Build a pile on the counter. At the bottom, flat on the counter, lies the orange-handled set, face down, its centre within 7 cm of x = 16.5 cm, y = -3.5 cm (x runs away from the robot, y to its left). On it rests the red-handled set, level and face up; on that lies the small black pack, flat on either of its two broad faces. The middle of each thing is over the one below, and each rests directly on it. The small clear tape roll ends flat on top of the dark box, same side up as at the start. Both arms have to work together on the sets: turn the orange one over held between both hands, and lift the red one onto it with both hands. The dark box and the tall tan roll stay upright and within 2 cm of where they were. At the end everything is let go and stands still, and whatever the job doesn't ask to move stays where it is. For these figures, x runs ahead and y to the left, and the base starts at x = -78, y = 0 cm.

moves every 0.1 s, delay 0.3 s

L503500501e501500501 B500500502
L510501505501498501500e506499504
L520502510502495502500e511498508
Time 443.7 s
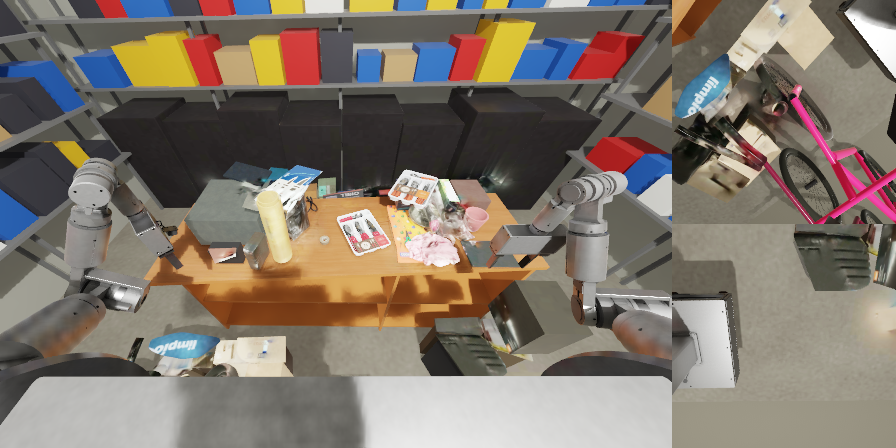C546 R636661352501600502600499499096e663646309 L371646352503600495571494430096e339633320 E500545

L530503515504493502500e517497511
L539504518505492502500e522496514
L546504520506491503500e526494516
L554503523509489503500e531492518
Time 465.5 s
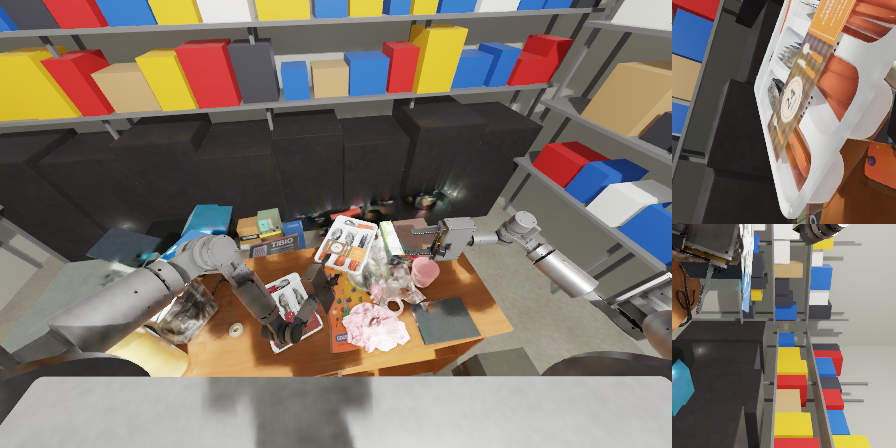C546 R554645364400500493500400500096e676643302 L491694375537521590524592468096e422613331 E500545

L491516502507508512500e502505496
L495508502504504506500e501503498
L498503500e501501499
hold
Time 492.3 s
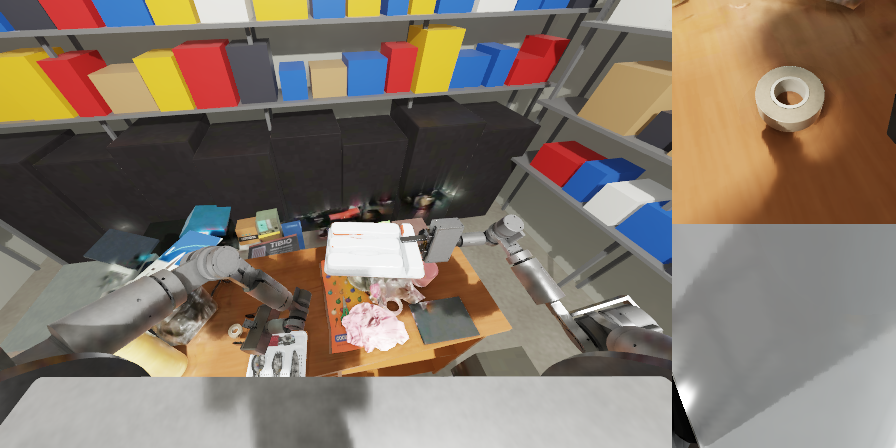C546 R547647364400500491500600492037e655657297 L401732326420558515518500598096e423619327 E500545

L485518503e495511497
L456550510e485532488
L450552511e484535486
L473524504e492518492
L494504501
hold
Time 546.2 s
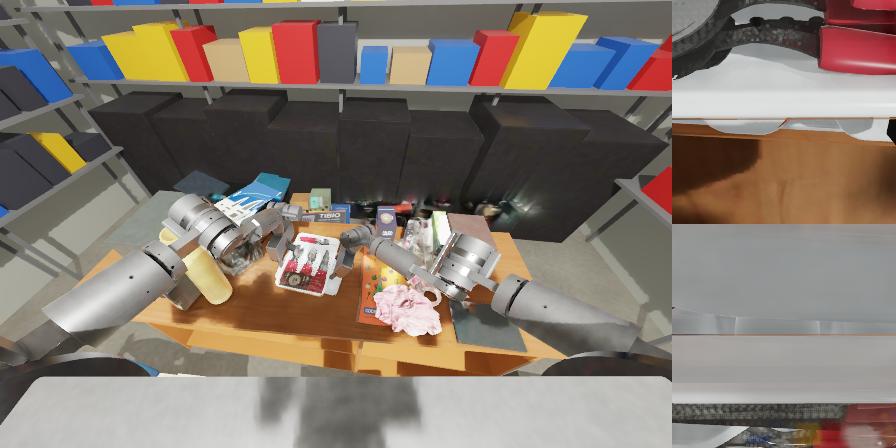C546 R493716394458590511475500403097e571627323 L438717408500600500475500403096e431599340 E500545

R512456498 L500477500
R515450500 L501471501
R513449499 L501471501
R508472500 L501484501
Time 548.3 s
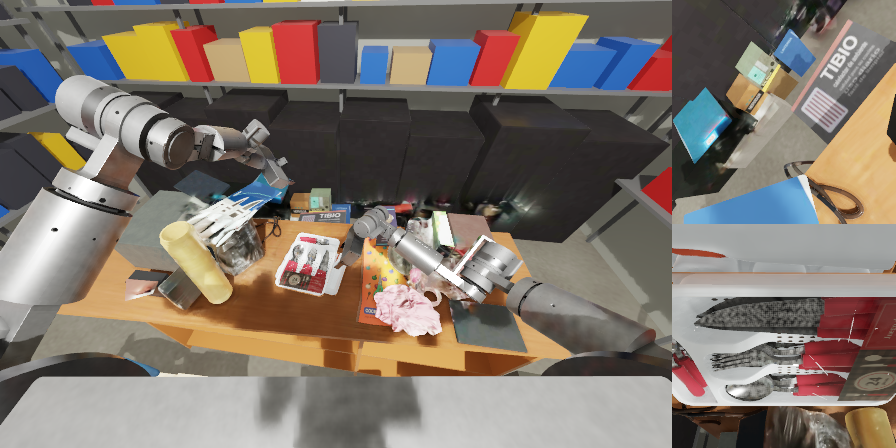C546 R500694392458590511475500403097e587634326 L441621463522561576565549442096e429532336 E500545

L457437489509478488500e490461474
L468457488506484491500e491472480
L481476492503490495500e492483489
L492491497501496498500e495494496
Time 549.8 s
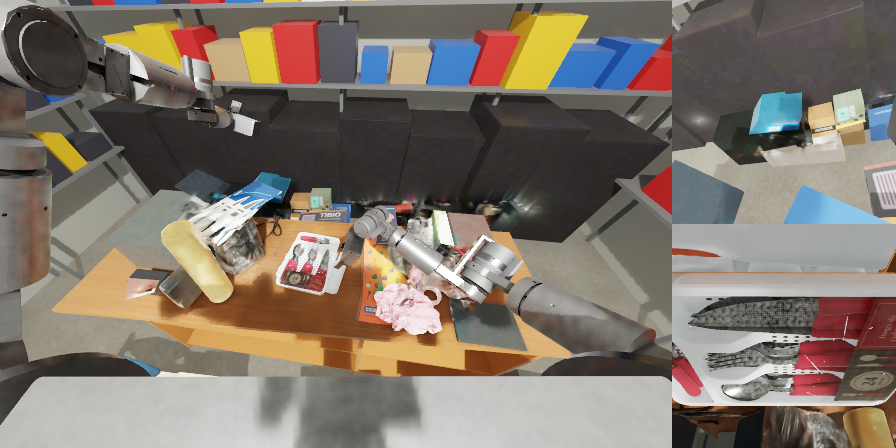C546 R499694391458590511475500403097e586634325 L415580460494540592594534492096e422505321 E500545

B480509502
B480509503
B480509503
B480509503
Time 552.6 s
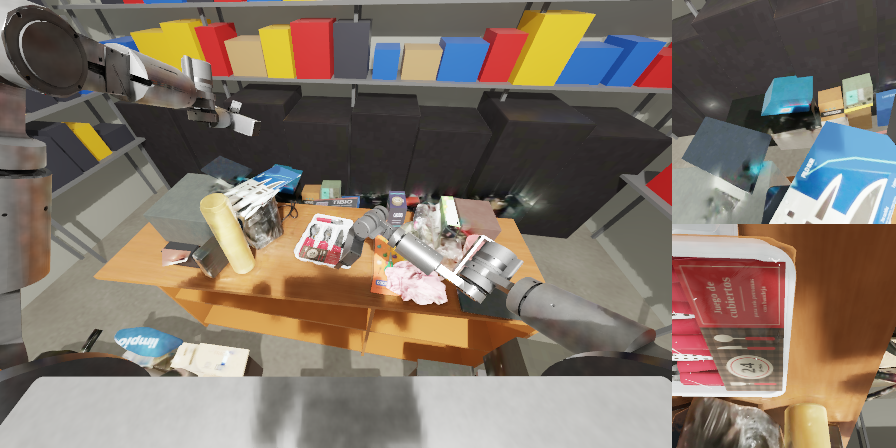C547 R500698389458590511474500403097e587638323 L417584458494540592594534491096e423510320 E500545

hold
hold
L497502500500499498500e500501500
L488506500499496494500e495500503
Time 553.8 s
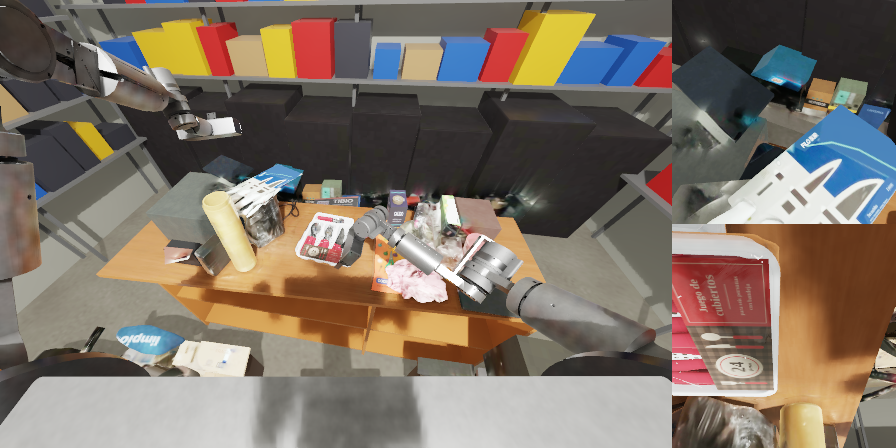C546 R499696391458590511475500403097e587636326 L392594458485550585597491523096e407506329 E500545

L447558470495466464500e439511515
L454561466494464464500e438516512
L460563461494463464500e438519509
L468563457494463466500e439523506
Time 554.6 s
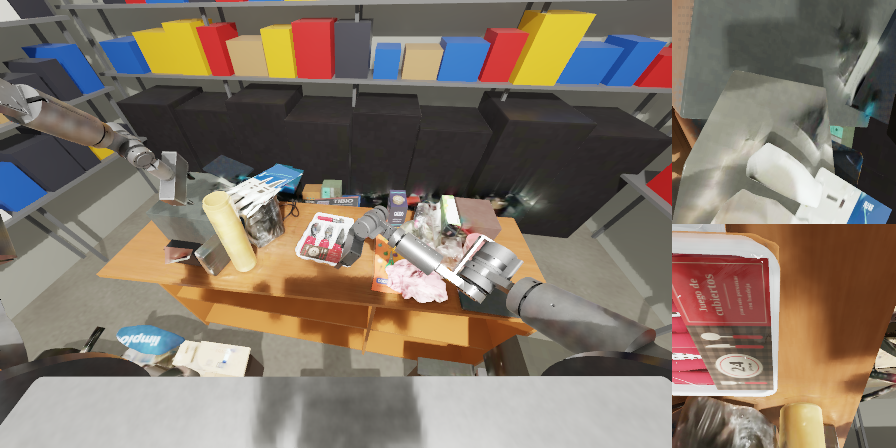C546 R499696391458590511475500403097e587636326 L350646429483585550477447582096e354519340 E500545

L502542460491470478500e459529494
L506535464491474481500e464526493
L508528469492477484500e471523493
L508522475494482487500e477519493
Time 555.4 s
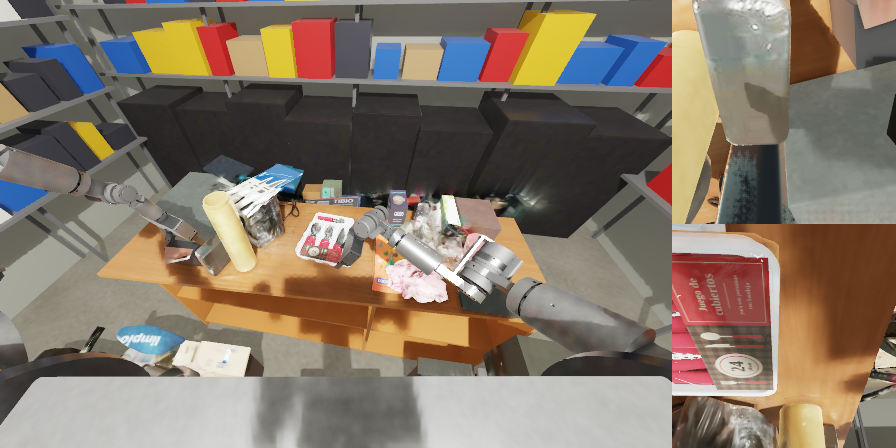C546 R499696391458590511475500403097e587636326 L352677399508597524407498537096e323538336 E500545

hold
hold
hold
L502506502e502504503
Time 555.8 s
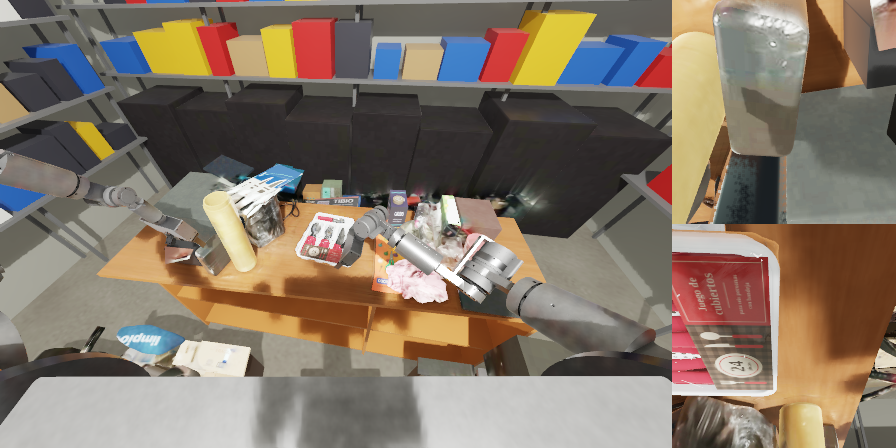C546 R499696391458590511475500403097e587636326 L352677398509597524406500535096e322540336 E500545

L506520508500502500500e508516511
L510536512500504500500e514530519
L513548512500505500500e517540522
L514553509500505500500e517545520
L511547505499503501500e514541515
L507531501499502500500e509527508
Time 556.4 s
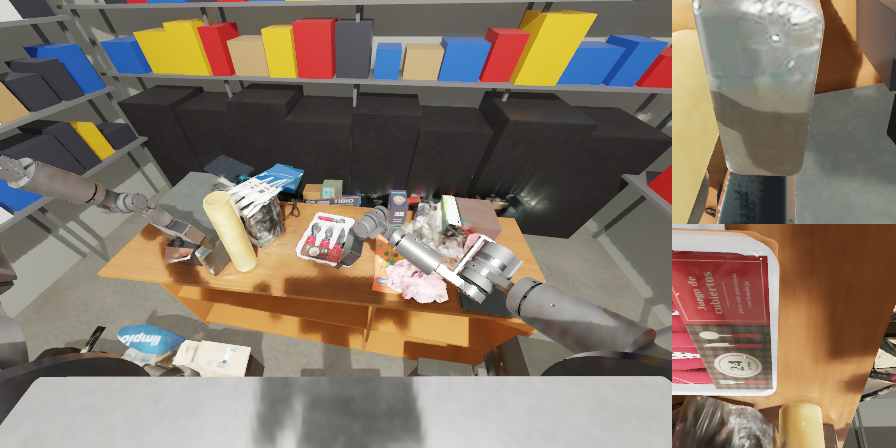C546 R499696391458590511475500403097e587636326 L356691403510597524408500539096e326550342 E500545

L503513499e504511503
L500503500
hold
hold
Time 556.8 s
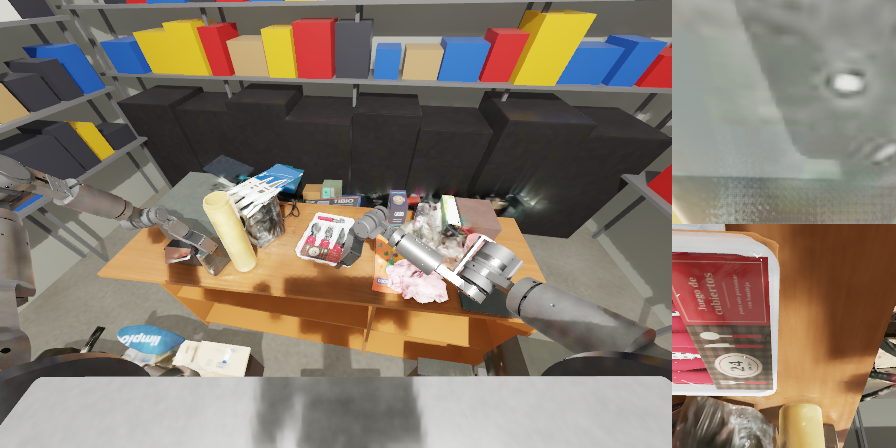C546 R499696391458590511475500403097e587636326 L360703405511597523410500543096e331562346 E500545

hold
L500500500500500500460
L500500500500500500460
L500500500500500500473
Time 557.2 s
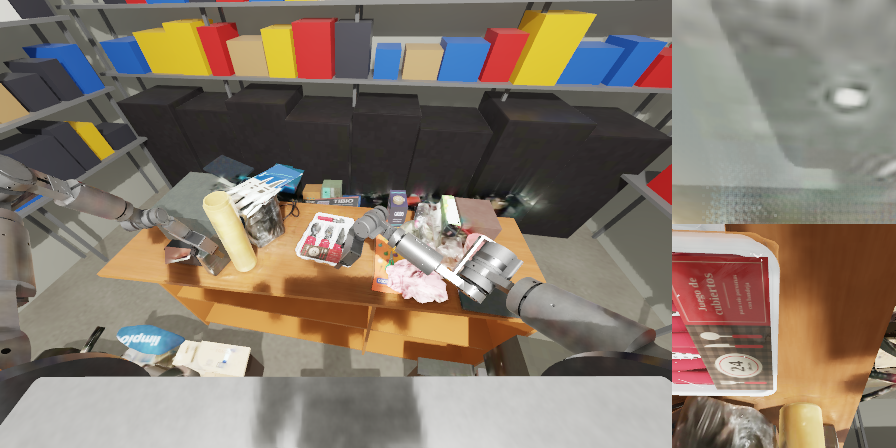C546 R499696391458590511475500403097e587636326 L359704405511597523410500543096e331562346 E500545

L500500500500500500481
L500501500500500500482
L500501500500500500482
hold
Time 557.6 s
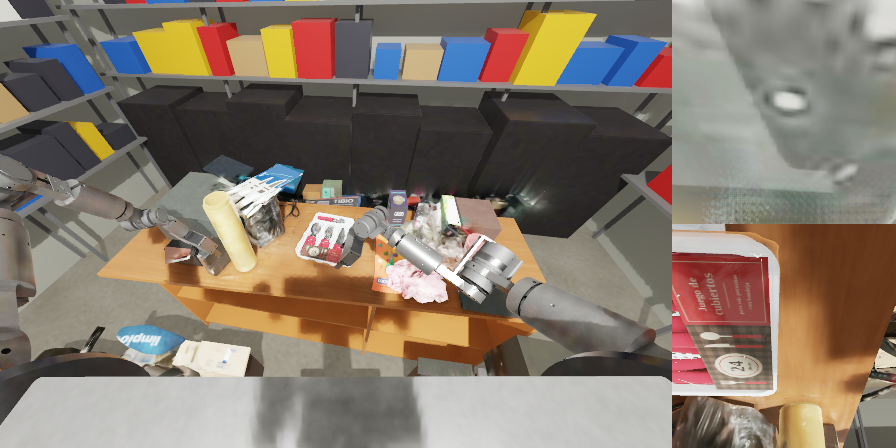C546 R499696391458590511475500403097e587636326 L359704405511597523410500543065e331562346 E500545

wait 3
L498481497
L496462494
L495455492501499501485
L494456488501499501485e496456487
L493456486500500500485
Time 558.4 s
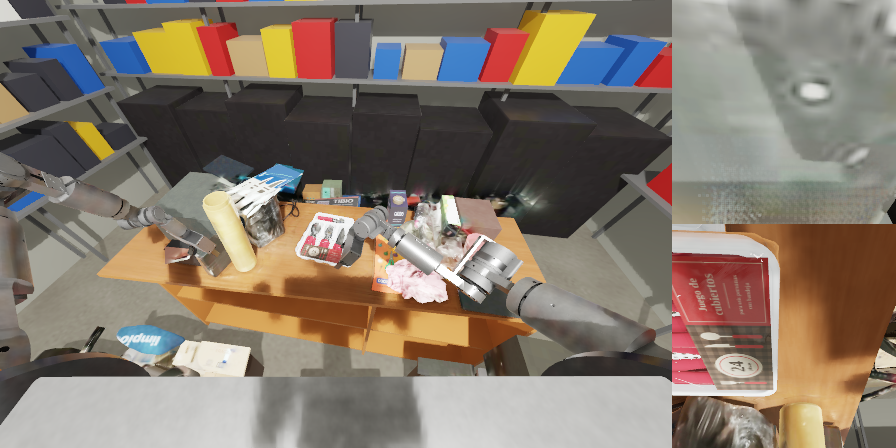C546 R499696391458590511475500403097e587636326 L358696403511597522410500543061e330555345 E500545

L492458484
L491458484
L491458484
L496475492
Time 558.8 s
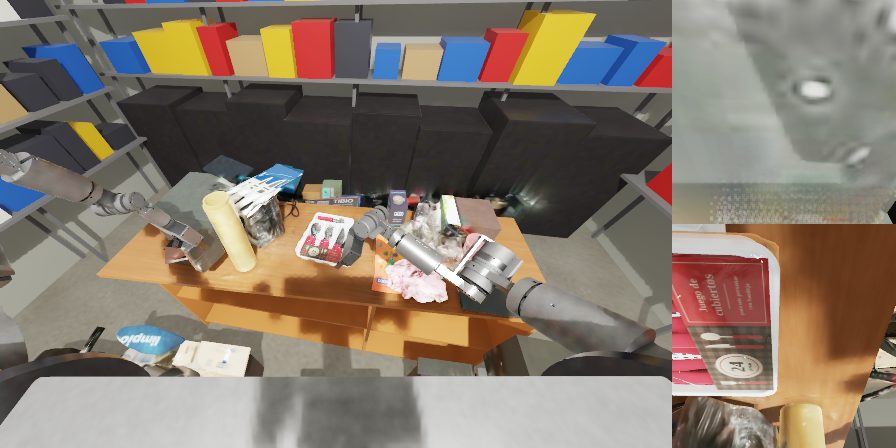C546 R499696391458590511475500403097e587636326 L355678396510597522410500543061e327538338 E500545

L500493500
hold
hold
hold
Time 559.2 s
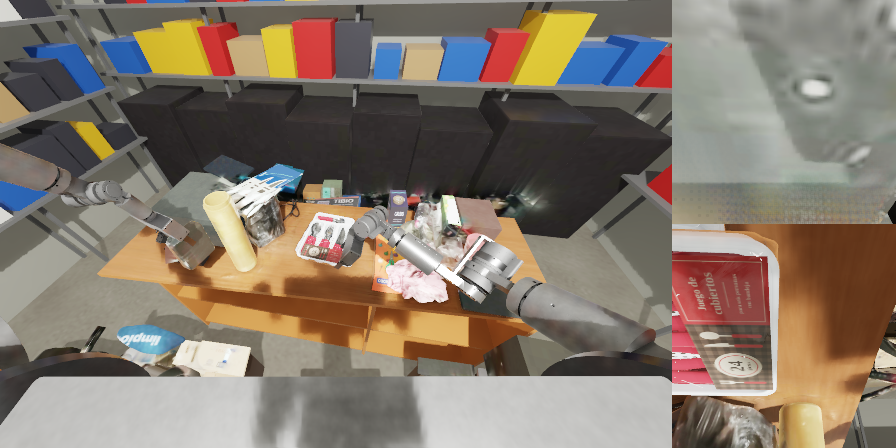C546 R499696391458590511475500403097e587636326 L353668392510597522410500543061e325527332 E500545

L499493503501500501490e503495499
L497475512503501505490e513480496
L494450522506502510490e526462491
L491427530508502514490e539448484
L487409532511501518490e549440475
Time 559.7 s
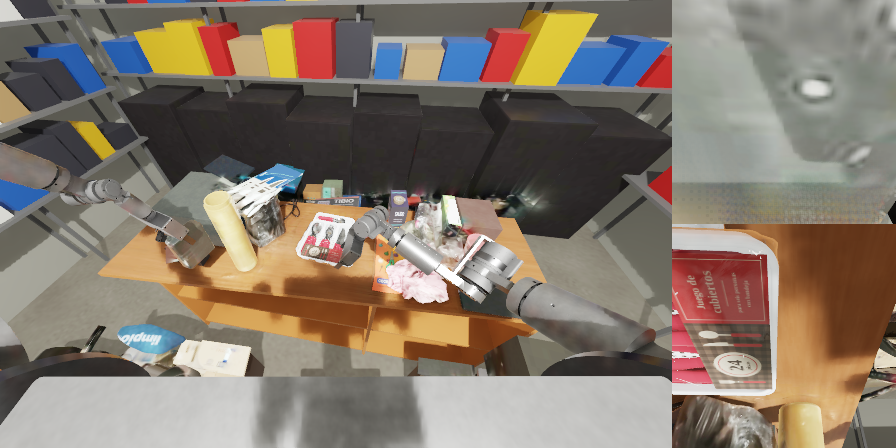C546 R499696391458590511475500403097e587636326 L353665393508597523410498543061e328524331 E500545

L484397530514499521490e555439466
L482385526516497523490e560442457
L483380520518495523490e561449452
L486387512518494521490e557461453
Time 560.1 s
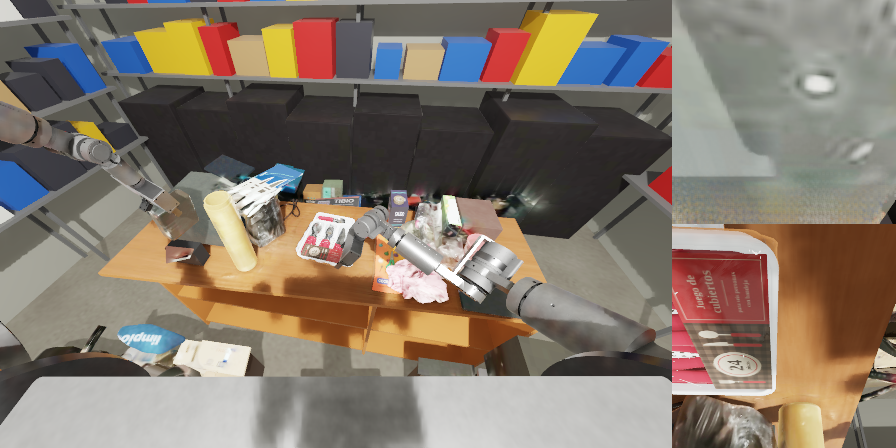C546 R499696391458590511475500403097e587636326 L347626406482591538415466540061e348500320 E500545

L489397505517495519490e551471456
L493419500514496515490e539481465
L497451499508497509490e523491479
L500481500503499503490e509497492
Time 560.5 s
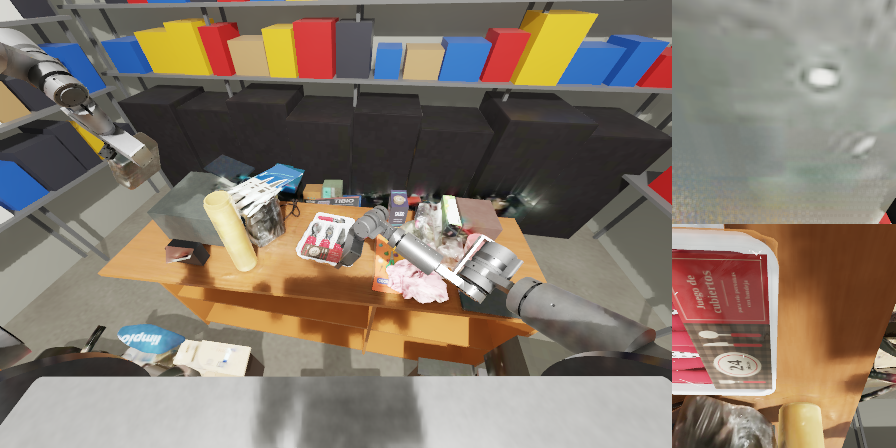C546 R499696391458590511475500403097e587636326 L340578412452567557429433520060e370483304 E500545

L500497500
hold
hold
hold
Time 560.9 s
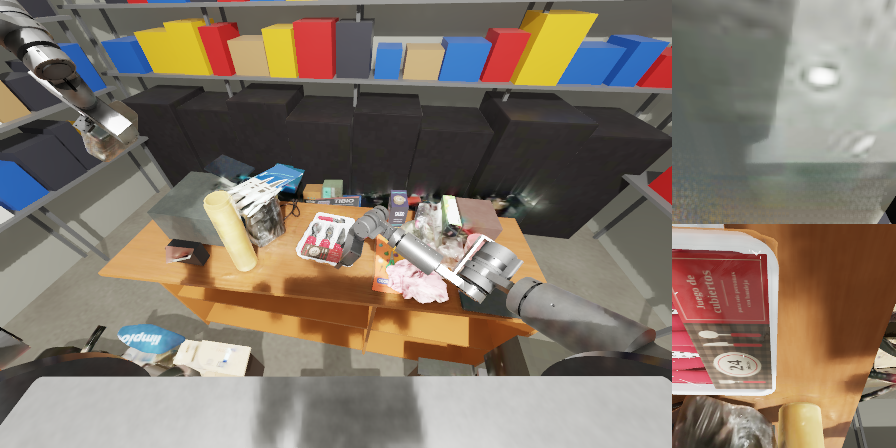C546 R499696391458590511475500403097e587636326 L339566411446559560434426514060e378479296 E500545

L504502504501501499490e501501502
L517509514502502496490e505504510
L535519526503504493490e510509520
L553529538504506489490e515515530
L570540546505507485490e520521538
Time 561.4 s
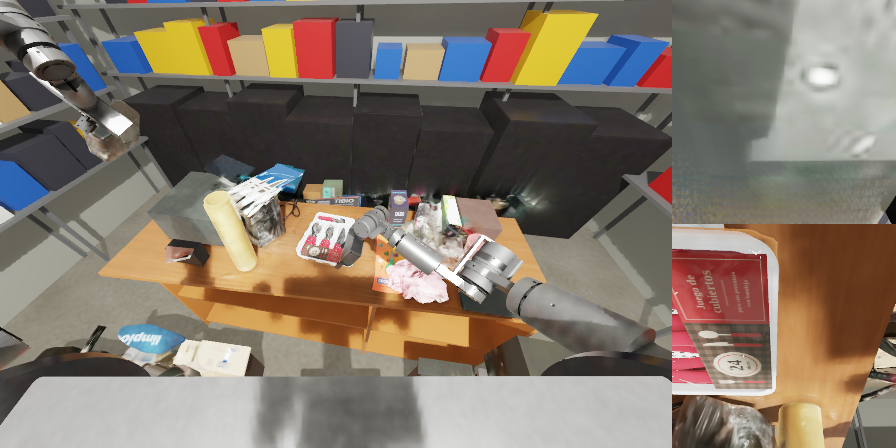C546 R499696391458590511475500403097e587636326 L342567414449560562432428513060e379480299 E500545

L586549549506508482490e524528543
L601558549506508478490e527535547
L613564545505508474490e529543549
L623570539504508470490e531552549
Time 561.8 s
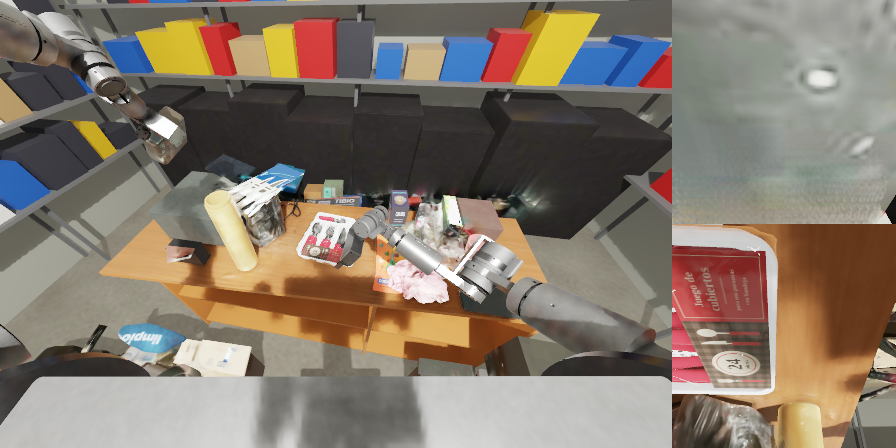C546 R499696391458590511475500403097e587636326 L373583433470563571419444515061e387489313 E500545

L624572528503506467490e532559546
L627573518502503464490e532567543
L619571506500500462490e532572537
L613569497499498460490e530579531
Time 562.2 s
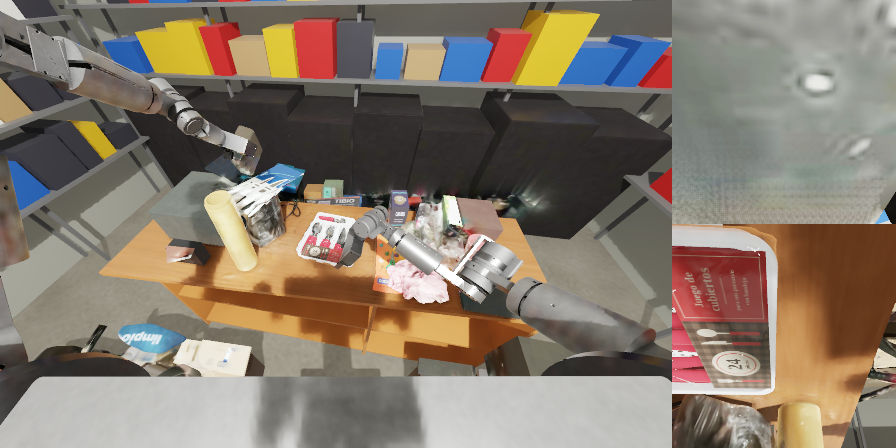C546 R499696391458590511475500403097e587636326 L426611451508562578404485522061e400510333 E500545

L599565490498495460490e527582524
L580562484496491461490e525584515
L560561480495488462490e523583507
L541558478495485464490e519581500
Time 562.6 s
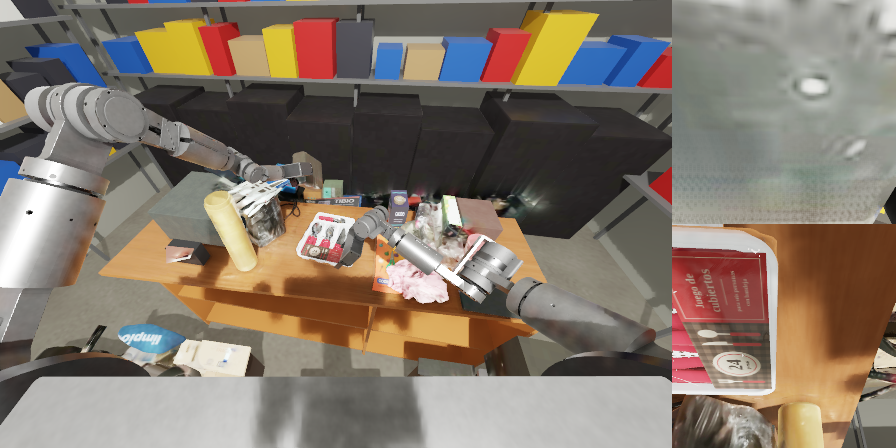C546 R499696391458590511475500403097e587636326 L475638452539546580412544519061e412542346 E500545

L523557475494482467490e516577493
L507555474494481471490e513571488
L494554474495481475490e510564485
L486551474495482480490e508557483
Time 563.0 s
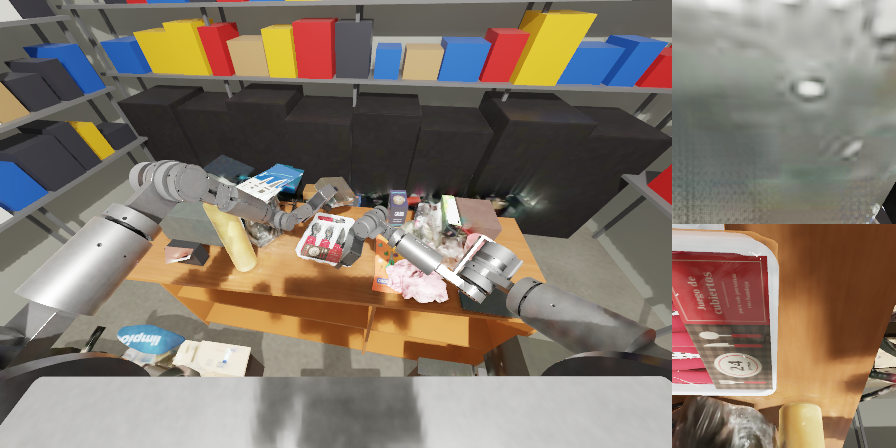C546 R499696391458590511475500403097e587636326 L493658445542529586442582500061e420572348 E500545

L482546474496483484490e505547483
L481537477497485488490e504537484
L485528481497490492490e502525488
L491516489499495495490e501514494
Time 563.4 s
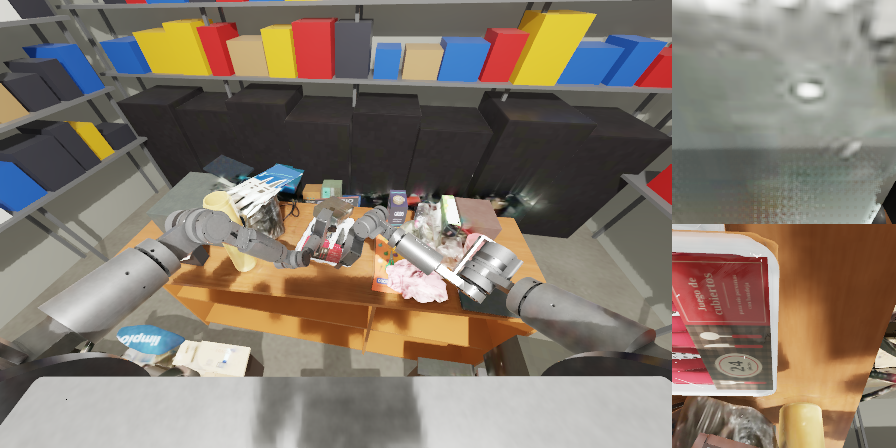C546 R499696391458590511475500403097e587636326 L488681434523523595480596482061e424599342 E500545

L496506496e501506497
hold
hold
hold
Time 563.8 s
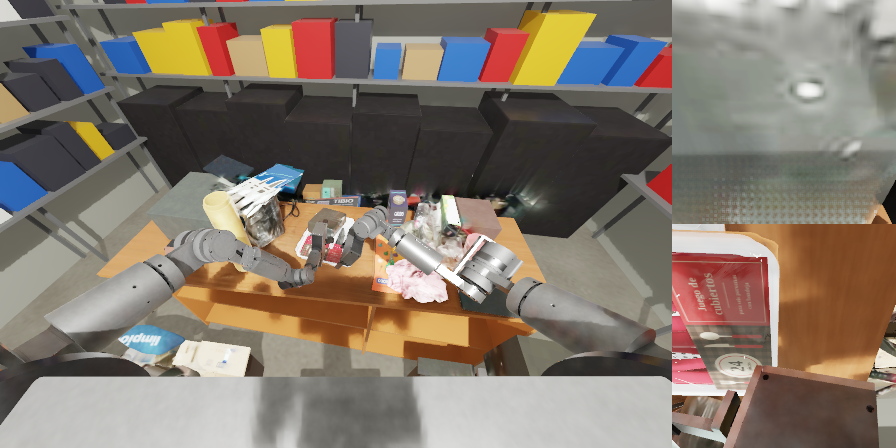C546 R499696391458590511475500403097e587636326 L484689428515524596490597478061e425608338 E500545

hold
L499510501e504510493
L499527501e509527481
L501529498e509530478
L502515497e504516488
L501503499
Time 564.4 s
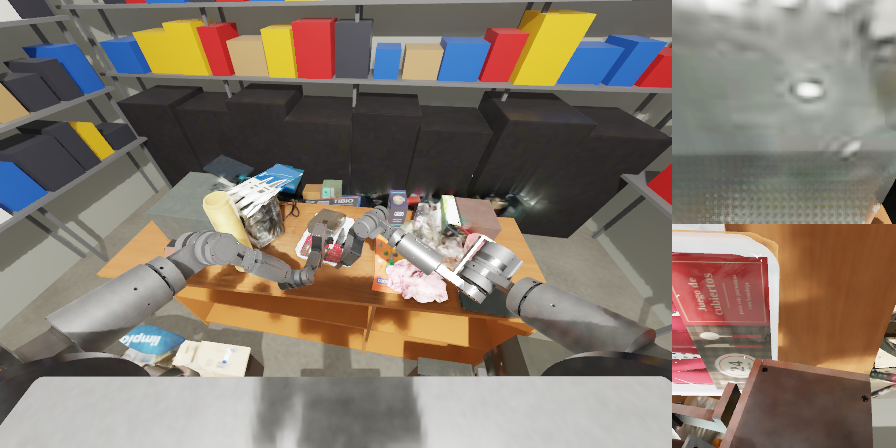C546 R499696391458590511475500403097e587636326 L484694429515523596491597478061e426611336 E500545

hold
hold
hold
L500500500500500501536
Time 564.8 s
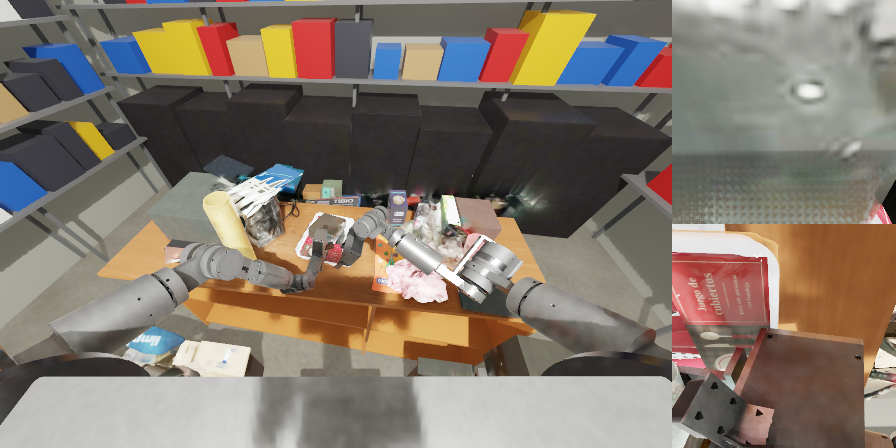C546 R499696391458590511475500403097e587636326 L484698429515523596490597478061e428617331 E500545

L500500500500500500536
L500501500500500500517
hold
hold
hold
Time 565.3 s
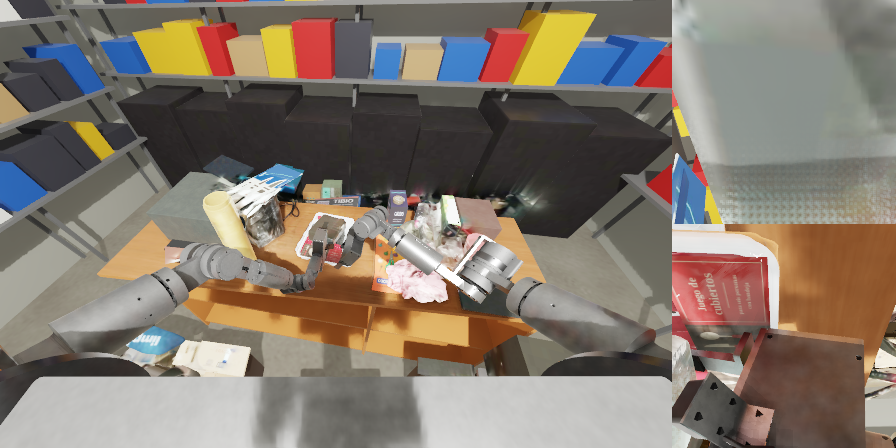C546 R499696391458590511475500403097e587636326 L484697429515523596490597478096e428616331 E500545

L499501499492499499500
L497501498485498498500
L498498501484498498500
L498501500484499499500
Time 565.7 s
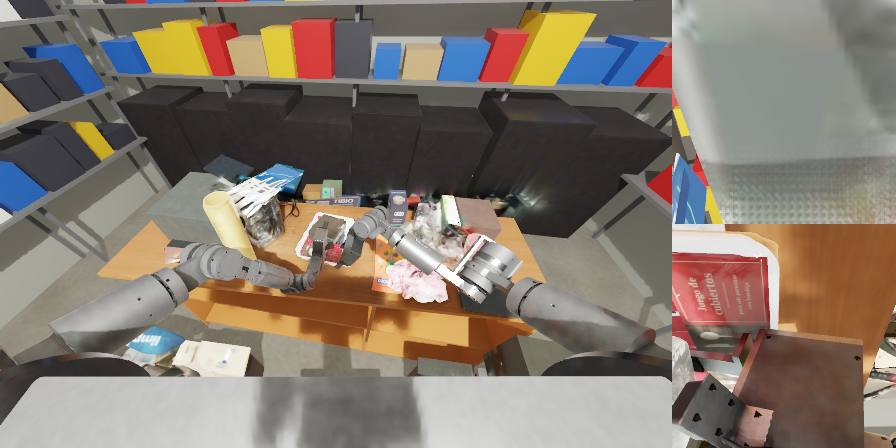C546 R499696391458590511475500403097e587636326 L484699428515529595490596472096e427613334 E500545

L498503495485500501500
L497504491485500502500
L498503493490500501500
L499500493496500500500
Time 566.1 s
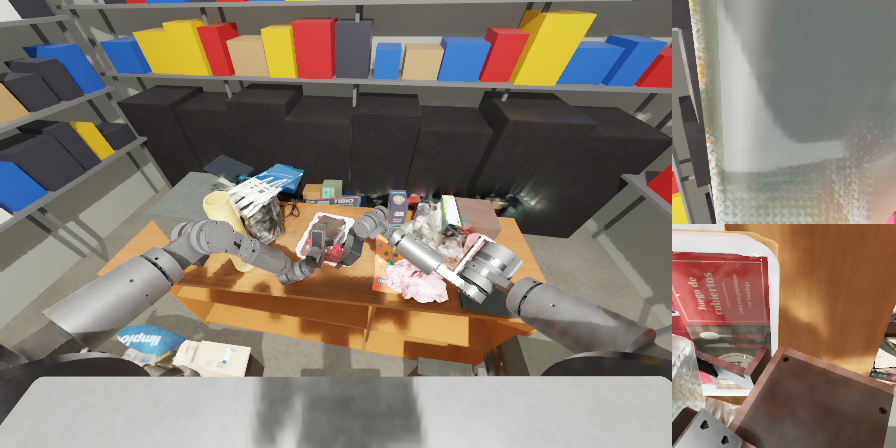C546 R499696391458590511475500403097e587636326 L483700426514551585492586450096e424600341 E500545

L498501488
L498501487498500501500
L498501487
L498500487498500500500
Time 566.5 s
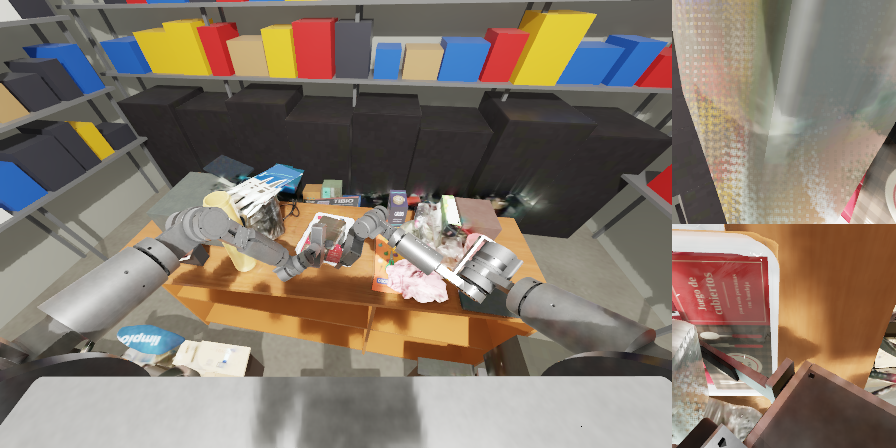C546 R499696391458590511475500403097e587636326 L482701423513559580491581442096e423594344 E500545

L498501486
L498500490
L498480488
L498458484
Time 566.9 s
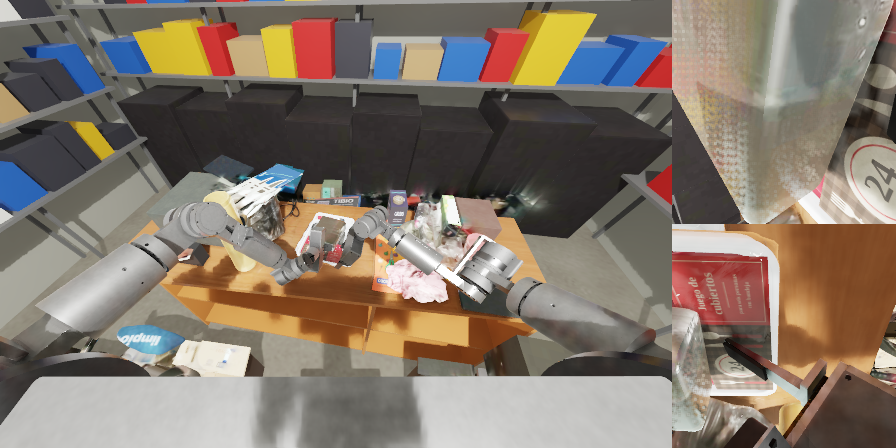C546 R499696391458590511475500403097e587636326 L481701416513561578490579439096e422589345 E500545

L498451484
L498450484
L499471492
L500493499
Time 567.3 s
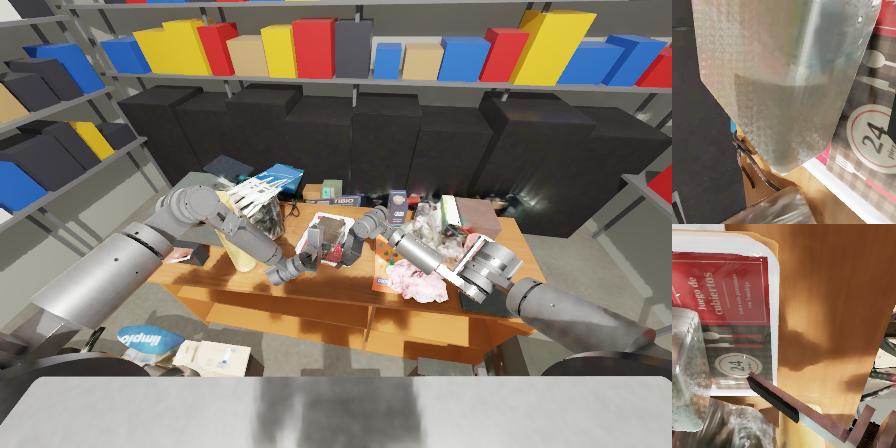C546 R499696391458590511475500403097e587636326 L480687409513562578490579439096e421579347 E500545

hold
hold
hold
hold
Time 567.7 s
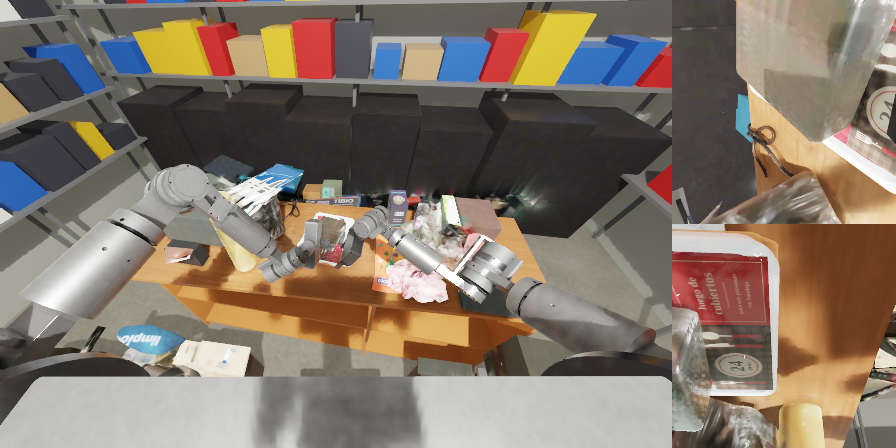C546 R499696391458590511475500403097e587636326 L480680407513561578490579439096e419570349 E500545

hold
hold
hold
hold
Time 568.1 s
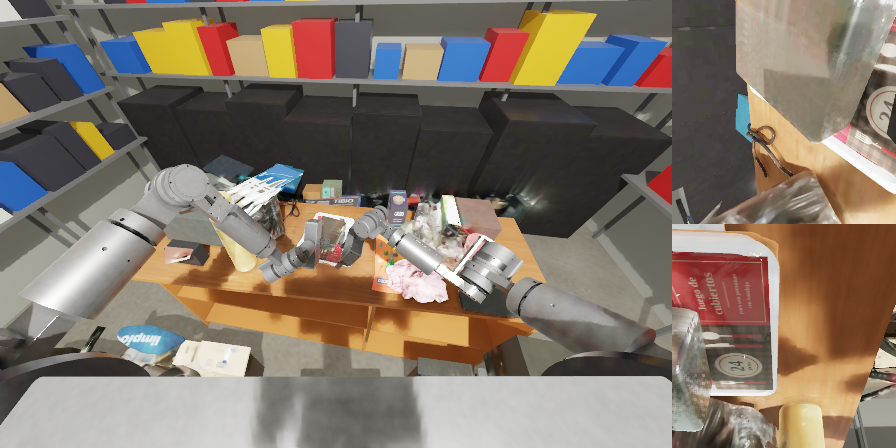C546 R499696391458590511475500403097e587636326 L480680407513561578490579439096e419570349 E500545

hold
hold
hold
hold
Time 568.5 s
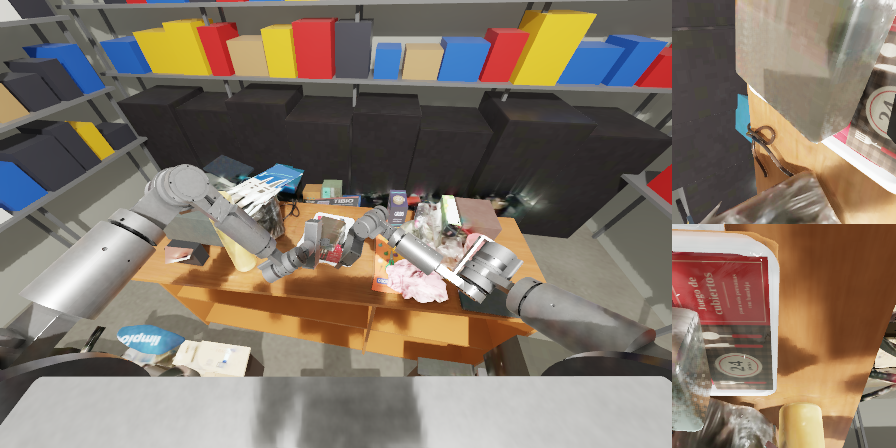C546 R499696391458590511475500403097e587636326 L480680407513561578490579439096e419570349 E500545

done
